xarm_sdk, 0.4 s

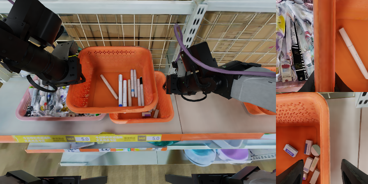R 342 -139 126, 46 26 -85, 8 -96 -26, 46. L 309 186 221, 36 -19 -91, 3 -98 22, 13. Camera 53 4 553, 53 -2 -85, -1 -100 1
right.set_servo_cartesian([341.8, -138.9, 126.3, -163.1, -27.4, -3.3])
right.set_gripper_position(440)
left.set_servo_cartesian([308.9, 185.8, 220.7, 166.5, -20.4, 6.6])
left.set_gripper_position(127)

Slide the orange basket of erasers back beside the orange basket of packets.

right.set_servo_cartesian([346.4, -126.3, 99.1, -163.4, -24.9, -4.1])
right.set_gripper_position(449)
left.set_servo_cartesian([308.9, 185.8, 220.6, 166.5, -20.4, 6.6])
left.set_gripper_position(0)
